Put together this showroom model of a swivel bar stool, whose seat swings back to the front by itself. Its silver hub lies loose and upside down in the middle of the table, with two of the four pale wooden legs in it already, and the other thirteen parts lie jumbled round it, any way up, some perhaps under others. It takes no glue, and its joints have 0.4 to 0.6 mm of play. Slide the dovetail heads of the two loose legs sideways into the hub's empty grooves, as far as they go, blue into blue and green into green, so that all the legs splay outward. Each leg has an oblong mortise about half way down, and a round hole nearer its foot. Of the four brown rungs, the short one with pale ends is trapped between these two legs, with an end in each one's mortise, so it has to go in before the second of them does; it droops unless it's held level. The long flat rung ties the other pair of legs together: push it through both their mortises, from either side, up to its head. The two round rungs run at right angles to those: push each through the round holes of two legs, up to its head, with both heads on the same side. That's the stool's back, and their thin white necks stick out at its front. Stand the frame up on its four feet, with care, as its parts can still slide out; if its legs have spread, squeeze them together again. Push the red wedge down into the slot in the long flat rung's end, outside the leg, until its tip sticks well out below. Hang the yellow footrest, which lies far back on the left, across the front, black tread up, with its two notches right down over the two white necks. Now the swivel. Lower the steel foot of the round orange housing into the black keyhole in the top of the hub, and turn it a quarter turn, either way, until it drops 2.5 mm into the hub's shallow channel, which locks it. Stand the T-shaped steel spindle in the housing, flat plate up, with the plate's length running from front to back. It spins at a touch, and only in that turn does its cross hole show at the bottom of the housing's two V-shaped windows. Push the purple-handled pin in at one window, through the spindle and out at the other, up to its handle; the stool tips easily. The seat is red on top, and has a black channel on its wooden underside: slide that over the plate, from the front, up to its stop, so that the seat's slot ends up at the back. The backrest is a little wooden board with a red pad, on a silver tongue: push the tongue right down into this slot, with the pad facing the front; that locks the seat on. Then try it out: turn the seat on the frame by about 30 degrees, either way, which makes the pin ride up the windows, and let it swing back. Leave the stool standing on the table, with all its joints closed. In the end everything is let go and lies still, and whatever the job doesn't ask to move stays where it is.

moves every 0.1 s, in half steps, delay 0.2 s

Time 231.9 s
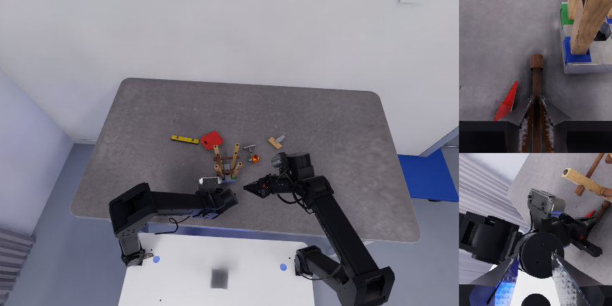C560 R510692325411544513544574551030 L483744345496575566600498508006

L500504496
L498506496
L498504496
L500504496
L500504496
L500504496
L500504496
L500504496
L500504498
L500504498
L500504498
L500504496
L500504496
R496520504500504494500 L494474498496504500494
R492540508500508490500 L488446499494508502494
R491554512499510486500 L470442497494522504494
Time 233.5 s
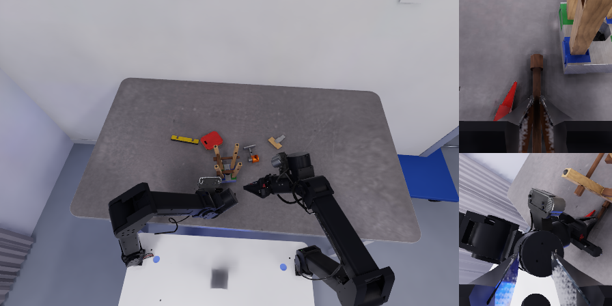C560 R510693326412545514545573551030 L483744344498577563600497507006

R493554514499510486500 L458444508500530504494
R491548512501510488500 L456458506502536504494
R489544513502510490500 L462464506506540502494
R483534513502508494500 L468468503510540500494
R478526511 L470468503514540497494
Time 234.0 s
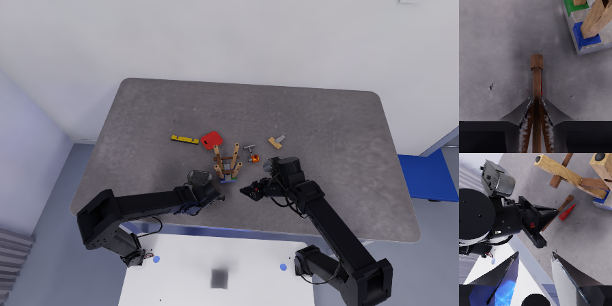C560 R508704327417553519555569548030 L474738340510585552599498485006

R486514507 L476470503516540497494
R496506504 L482470505520540497494
R500504502 L490470506524540495494
R500506500 L496470508526538495494
R500506500 L505468512528536495494
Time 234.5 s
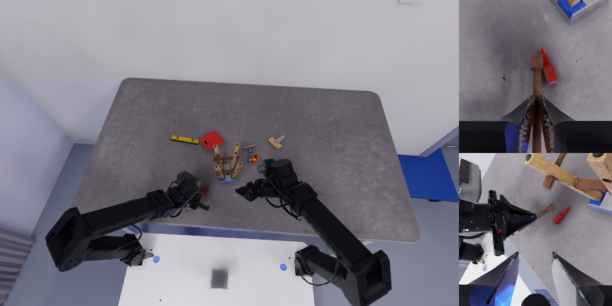C560 R505708329419554522557567547030 L466736334532584544586494449006

R500506500 L509468514530536493494
L513466515532536493494
L517464517532534493494
L521462519534534492494
L523462521536532490494
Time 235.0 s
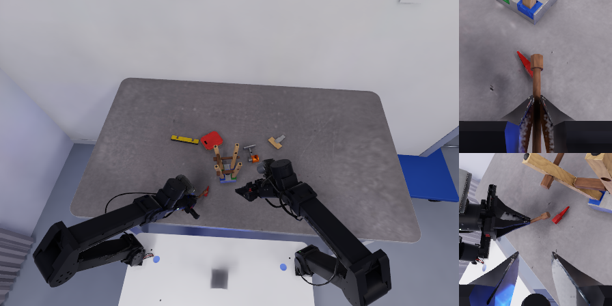C560 R505708329419554522558567547030 L467734332549578539566496425006

L527460521536532490494
L529456523538532490494
L531456523538530490494
L531458525538528490494
L533458525538528490494
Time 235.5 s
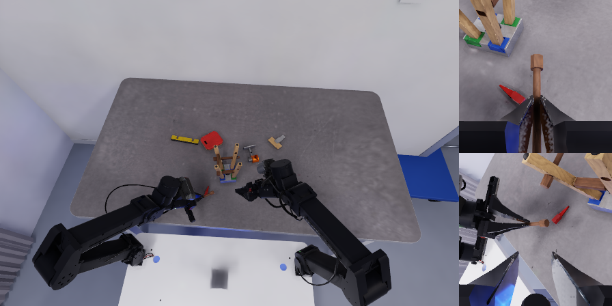C560 R505708329419554522558567547030 L473730331566567534540506409006

L535456526538528488494
L537452528538528488494
L537452528540528488494
L535456526539526486494
L533458525539526486494
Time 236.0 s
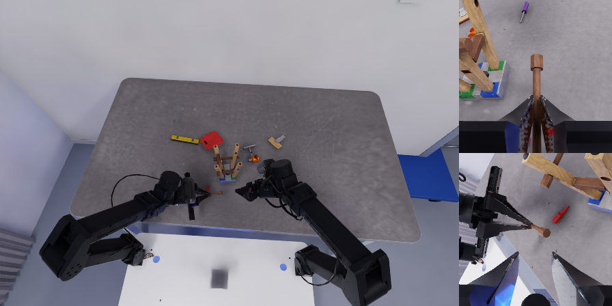C560 R505708329419554522558567547030 L480725332580555524515521403006

L531456523541524486494
L529458523541522486494
L519466523532512491494
L515470523528508491494
L515472521528508491494
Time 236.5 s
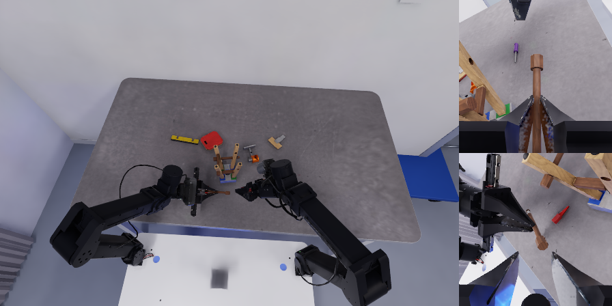C560 R505708329419554522558567547030 L487720333590541513493543410006

L515472521528510491494
L511474522524504493494
L511476520524504493494
L513476519528506491494
L515474519530508491494
